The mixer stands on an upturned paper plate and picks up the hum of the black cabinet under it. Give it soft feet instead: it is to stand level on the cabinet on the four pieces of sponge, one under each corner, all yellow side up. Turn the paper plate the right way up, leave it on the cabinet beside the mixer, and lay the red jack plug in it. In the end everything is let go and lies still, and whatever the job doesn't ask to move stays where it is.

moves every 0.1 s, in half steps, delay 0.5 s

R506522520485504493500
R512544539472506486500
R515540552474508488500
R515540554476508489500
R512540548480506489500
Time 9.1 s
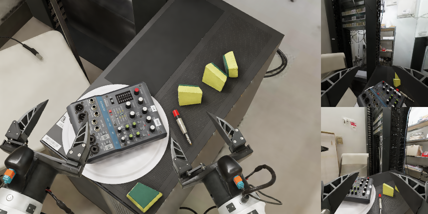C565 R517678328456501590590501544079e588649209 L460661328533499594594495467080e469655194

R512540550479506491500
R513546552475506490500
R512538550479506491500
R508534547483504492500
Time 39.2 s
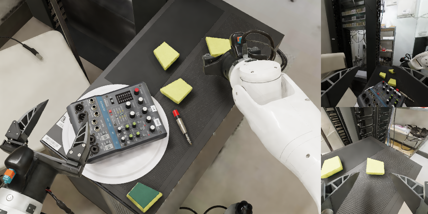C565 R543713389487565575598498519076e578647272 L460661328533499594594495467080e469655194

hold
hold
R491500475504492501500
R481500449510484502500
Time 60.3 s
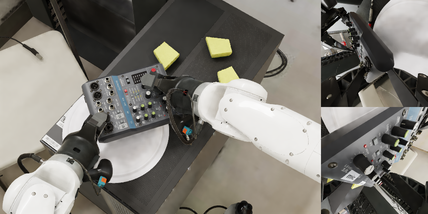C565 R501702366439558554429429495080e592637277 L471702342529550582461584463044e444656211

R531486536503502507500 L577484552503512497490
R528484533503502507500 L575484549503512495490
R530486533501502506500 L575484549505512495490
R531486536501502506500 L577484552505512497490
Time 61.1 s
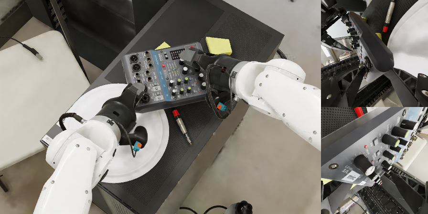C565 R523703381444557560429429501080e595634279 L490703361537550579457584467044e453655233

R494500517501496506500 L546496524503506497490
R492512517501494506500 L544506524505504497490
R493514513501496504500 L545508520503504497490
R484510507 L536504514503504497490
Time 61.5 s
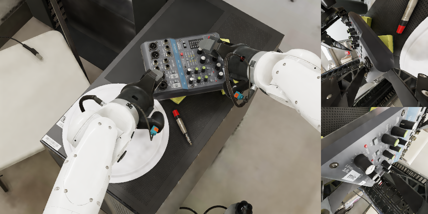C565 R535703389447556563430429504080e594632281 L501704370540549577456584470044e458652244

R475504503501496506500 L527498508503504497490
R471502500501496506500 L523496505
R470504495499494504500 L522496503
R469504491497494503500 L520498500499504496490
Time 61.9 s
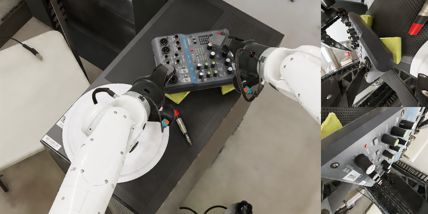C565 R540707393447556564430429505080e590632283 L506707375541549577456584470044e462648252

R477502491497494503500 L515496497
R483502492497494505500 L509496496
R491502494499496504500 L505496495500502498516
R497500497 L501496494500502498516
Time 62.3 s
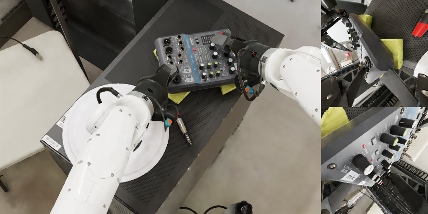C565 R542709395447555565430428505080e586633285 L508709376542548577456585471044e464646255

R506498501 L499492496500502498515
R511494505 L489494495
R524480493 L484484480
R531466480 L479474467
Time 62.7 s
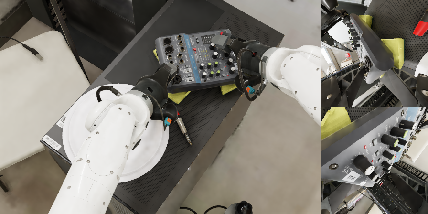C565 R542710395446556563431428505080e585632286 L508709376543548576456585471045e464645256

R549446466 L470460448
R557430455 L465446435
R539454470 L477466456
R513486487 L493490484
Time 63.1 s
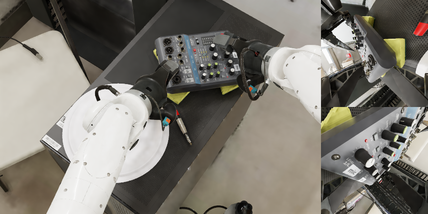C565 R543709395445555563431427504080e587632285 L507707375544548576456585472060e462647253

R495502493 L501502496
R499502496
hold
hold
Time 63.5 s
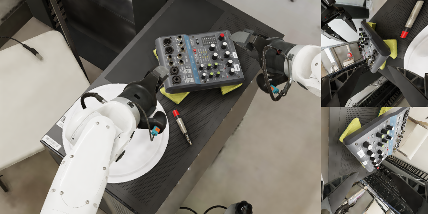C565 R552698389446555563431427504080e602628279 L502699366544548576456585472060e455653242

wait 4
R497490497490510510460 L481508484494498499470
R495480493482520518460 L463516465488496497470
R489480485484522519460 L448522456486494497482
R485488476484522517480 L447522451488496497500
R485496476487516512492 L459516462492496498500
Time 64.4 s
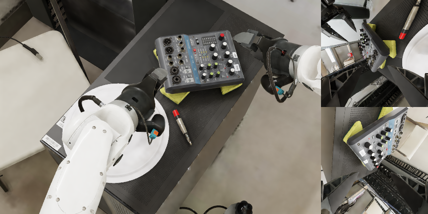C565 R553697388445555563431427504080e604627277 L501698365544548576456585472060e454654239

R484498478489514512500 L457518462490496500500
R483502476486518515500 L455518455488496497500
R484504478487516513500 L455518461492496500500
R485506476489516514500 L460518460492496500500
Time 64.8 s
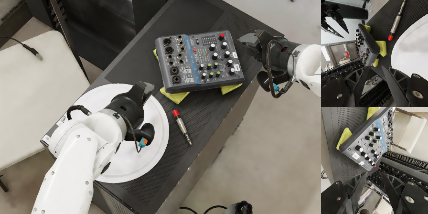C565 R551694386447556564442421521031e606627274 L494701358544552573459584464031e451655234

R485506476486520515500 L455518455490496498500
R485508476487516513500 L457518462492496498500
R486506480489512512500 L462516467492498500500
R488508481492512510500 L470514471492498500500
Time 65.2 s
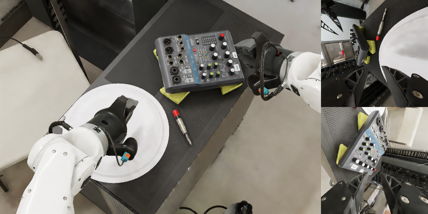C565 R548694381449557565454419535027e608628270 L485705350542557570461581457031e447656226

R487506483492512508500 L469512475494496501500
R489506485492510508500 L477510476
R490504490494508507500 L480508481496498499500
R495504495 L488504489
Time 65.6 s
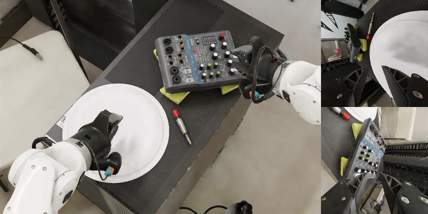C565 R545695377451558566467418547027e609630268 L478708342541561568463579452031e444656220

R493504492497506505500 L491502494496500499500
R494504490494508507500 L492504492496498499500
R488506487492508507500 L488504491496498501500
R490504488494510507500 L488504489496498501500
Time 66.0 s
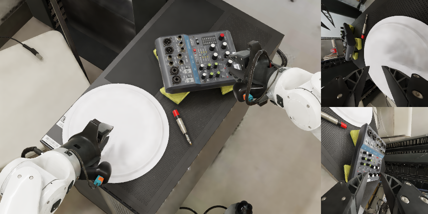C565 R543696374453558567476419554027e609631266 L472710337540564566464577448031e441655216

R490504488494510509500 L488504491496498499500
R492506488494508507500 L490504492
R495502495 L495504497
R497502497
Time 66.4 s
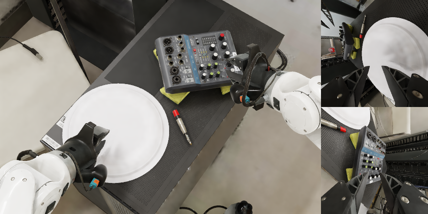C565 R542697373454558567482420557027e609632264 L470711335540565564465576445031e441655215

hold
hold
R490506488492510510500 L498508502
R481512475485522519500 L498518502
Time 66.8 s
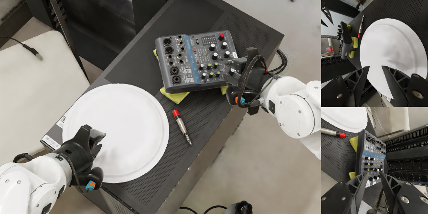C565 R541698371455559568489422561027e609634263 L468712333540567563465575443031e440655214

R473516465483526523500 L498524502
R473516463483526523500 L498524502
R475516466485526523500 L493516494
R473516465485526523500 L491510486
R473518465485526523500 L483506476
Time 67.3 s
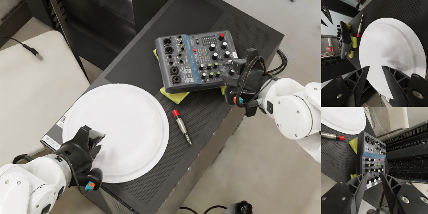C565 R540698369456559568497424564027e608635262 L468713333540567563466575443031e440655214

R473516465484528525500 L477504466
R475518466484528525500 L475504466
R475518466485526523500 L478504469
R475518466485528523500 L487486483
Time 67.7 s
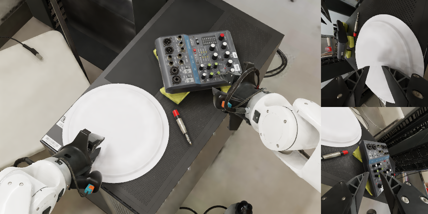C565 R535702362460560569522433571027e605640257 L467717333540566563466575443030e439655214

R475516466484528525500 L493468492
R473518465486528526500 L489468483512498492500
R474518468487528524500 L481480467523498487500
R473520465484528525500 L470506440524498485500
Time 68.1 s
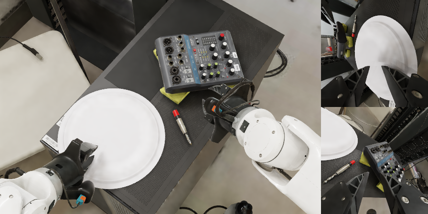C565 R530705356463561570547447571027e600646250 L463717327540566564466575444030e437654209

R474518468486528526500 L468512433526498483500
R477518466487528524500 L465528427524496485500
R478518469487526522500 L470532434521498486500
R484512478493518515500 L479526454514498491500
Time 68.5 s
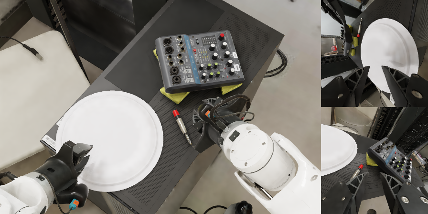C565 R525708349467562571568464564027e592652242 L461711325542560568469580448030e435652204

R490508488493514513500 L487526468510498492500
R493504492493514513500 L493526476512500492500
R495504495495512511500 L493530478512500492500
R495504493496510509500 L493522486510498494500
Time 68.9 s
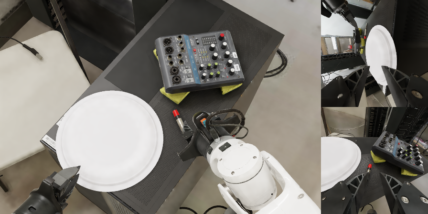C565 R520712343470564571584483551027e583656233 L456712313547539579480592466030e433648193

R499504496497510505500 L494518489507498495500
R498502498497506503500 L499510494
L500510498507500495500
L502510502512500492500
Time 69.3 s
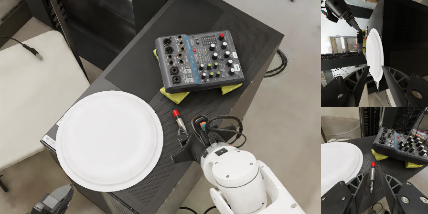C565 R518713340471564571590493543027e577657228 L453716306549528583486596475030e433648192

L502518502512500492500
L503516503514498493500
L502512502509498496500
L502508502
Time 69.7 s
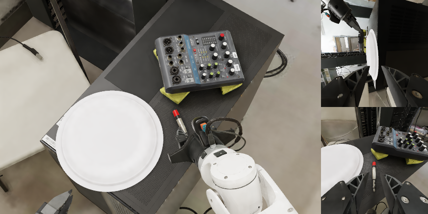C565 R518714340472565571592498538027e574658226 L452719304549522584490598480030e433649195

L501500504
L503500503
hold
hold
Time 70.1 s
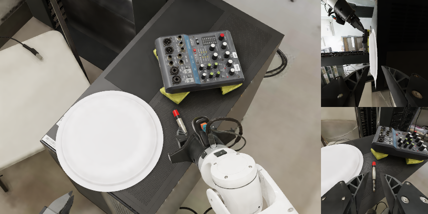C565 R518714340472565571592498538027e574658226 L452722304549512586495599489030e435652201

hold
hold
hold
L506500510
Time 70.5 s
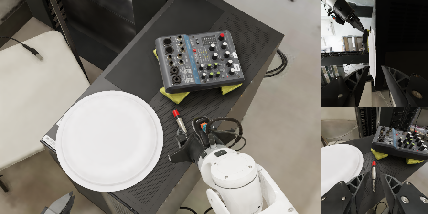C565 R518714340472565571592498538027e574658226 L452722304549511586495599490030e435652203

L512502519
L520502531
L520504537
L517504533
L513504525
L508502512500500500470
L503500505500500500470
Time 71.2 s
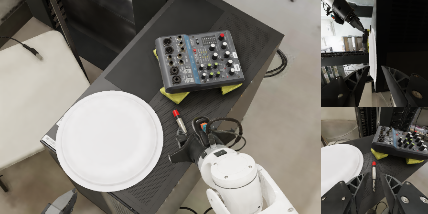C565 R518714340472565571592498538027e574658226 L454722307549511586495599490030e436653204

L500502500500500500484
hold
hold
hold
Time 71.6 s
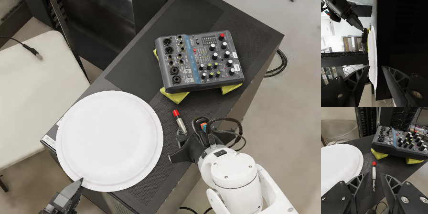C565 R518714340472565571592498538027e574658226 L457723312549511586495599490023e438654209

L500486500
L500470500
L500440500509500496498
L502418502517500489498
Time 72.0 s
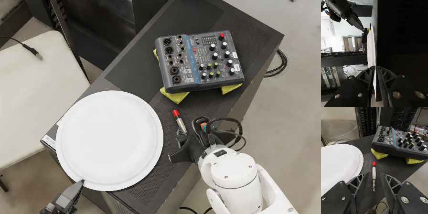C565 R518714340472565571592498538027e574658226 L457723313549510586496599491003e438654209

L500446502512500492498
L498482500
L497498497
hold
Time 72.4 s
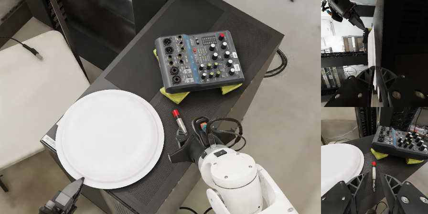C565 R518714340472565571592498538027e574658226 L458719313549510586496600492003e438653206

hold
hold
hold
hold
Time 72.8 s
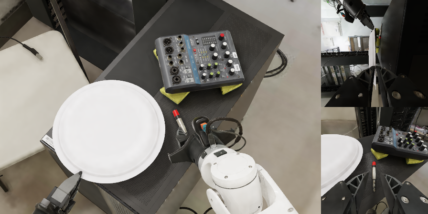C565 R518714340472565571592498538027e574658226 L458710314550502587499600498002e437652202

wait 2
L502470502493500486498
L503442505484500472498
L505412507483500467498
L506400510483500467498
L505402507483500467498
L505414505483500467498
L504454501468500442499
L502484498453498416499e472486496
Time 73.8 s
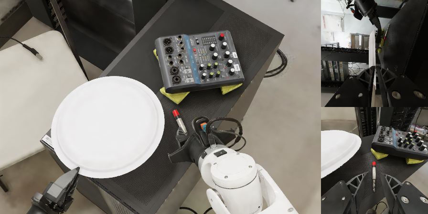C565 R518714340472565571592498538027e574658226 L458702315550503587513599490002e436651197

L503502497445500404499e463482502
L509504496441502397499
L509502498438502390499
L509500498435500385499
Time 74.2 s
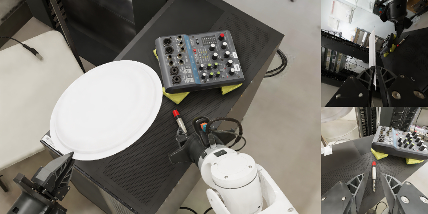C565 R518714340472565571592498538027e574658226 L458685316549502587540588475002e436648190

L509498498436500383499
L509494496437502386499
L507494497442500393499
L502494502449498405499
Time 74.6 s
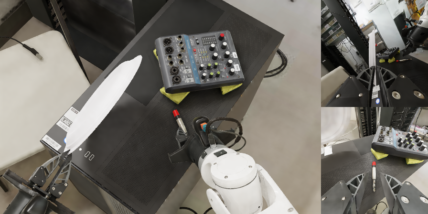C565 R518714340472565571592498538027e574658226 L458684316548502587580540455002e431646189

L508524502466498433499
L512554501478496458499
L511572505481498465499
L508572508483500467499
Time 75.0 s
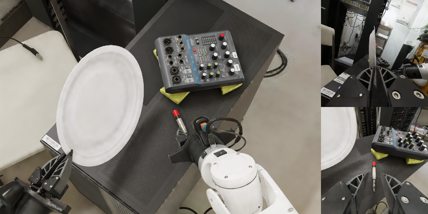C565 R518714340472565571592498538027e574658226 L459685316550503587577452458002e430646190

L502546509490498481499
L505544507488498479499
L505554507484500470499
L505562507481500465499
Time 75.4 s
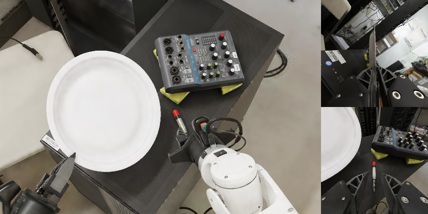C565 R518714340472565571592498538027e574658226 L460691316549502587546415476002e434649192

L503554507483500466499
L503548507483500467499
L501544506481498467499
L503530505490498481499
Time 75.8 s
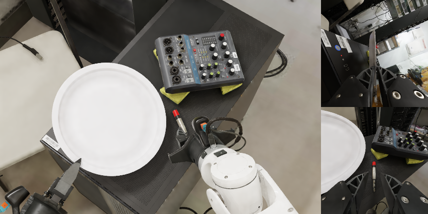C565 R518714340472565571592498538027e574658226 L460703317548502587530406485002e438652199

L503522503
L503514503
L503512505
L503506503500502500519
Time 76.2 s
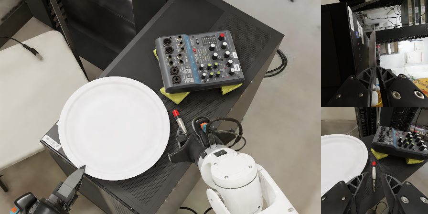C565 R518714340472565571592498538027e574658226 L461714317549502587506400499002e441655208

L502502500500502500519
L491500477500500500514
L477498456
L471494446
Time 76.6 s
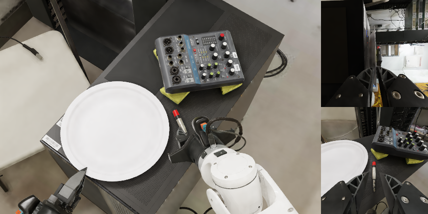C565 R518714340472565571592498538027e574658226 L460718317548502588500400502002e442656212

L475488454
L483488467
L488466473500500498530
L487442475500500498530
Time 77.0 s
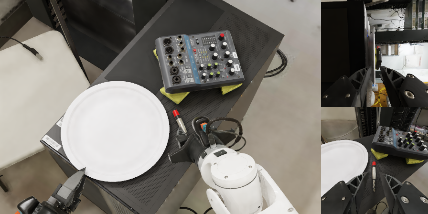C565 R518714340472565571592498538027e574658226 L459718315548502588501400501020e442655212

L492458480502502500518
L500486490
Le511502496
Le511504498
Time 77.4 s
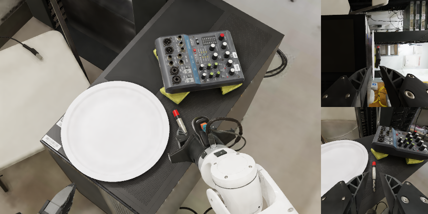C565 R518714340472565571592498538027e574658226 L455716307548502588500400502026e439653203

hold
hold
hold
hold
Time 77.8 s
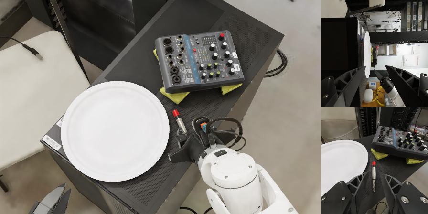C565 R518714340472565571592498538027e574658226 L453710304549501587501400501050e437651196

hold
R499510506
R495520511
R489534522500498500500
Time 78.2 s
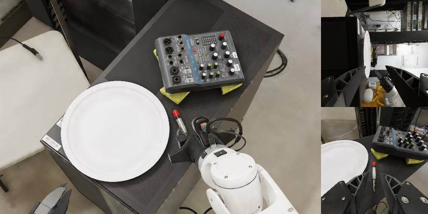C565 R518714340472565571592498538027e574658227 L453709304549501587500400501050e438652196

R485544530
R488538526500496500500
R490528518
R495518513
R496512509
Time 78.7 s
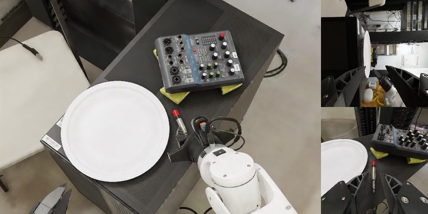C565 R517717341472565571592498538027e573658228 L453709304549501587500400501050e439652196

R497506505500500498472
R498502502500500498472
R500502500500500500485
R500502500500500500488
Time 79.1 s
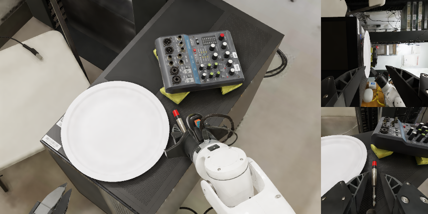C565 R515723346471565570592498540027e571659234 L453709304549501587500400501050e439652196

R500502500500500500488
R500502498500500500488
R500490498
R500478498
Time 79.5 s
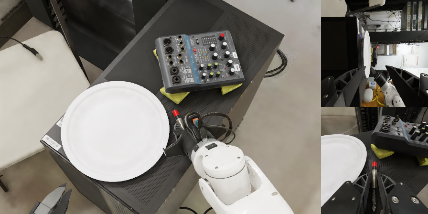C565 R515724347471565571592498540012e570659235 L453709304549501587500400501050e439652196

R500446502
R503424505
R501444506
R501478504
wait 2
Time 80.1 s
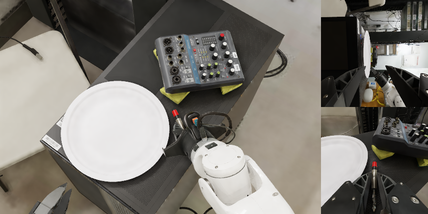C565 R515722346471565570592498540012e570659234 L453709304549501587500400501050e439652196

hold
hold
hold
hold
